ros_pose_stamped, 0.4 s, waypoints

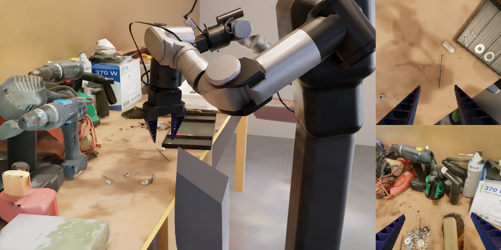R 438 -317 229, 92 26 -28, 28 -96 1, 103. L 412 61 61, 9 -7 -99, -83 -55 -3, 56. Camera 289 1148 459, 5 -95 -31, -100 -5 0
right_pose: {position: {x: 0.4380, y: -0.3174, z: 0.2291}, orientation: {x: -0.792, y: -0.113, z: -0.595, w: 0.081}}
right_gripper: {position: 0.1034}
left_pose: {position: {x: 0.4119, y: 0.0615, z: 0.0613}, orientation: {x: 0.879, y: -0.473, z: 0.056, w: 0.011}}
left_gripper: {position: 0.0557}

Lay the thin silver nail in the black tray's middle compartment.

left_pose: {position: {x: 0.4148, y: 0.0581, z: 0.0603}, orientation: {x: 0.859, y: -0.512, z: -0.001, w: 0.001}}
left_gripper: {position: 0.0553}
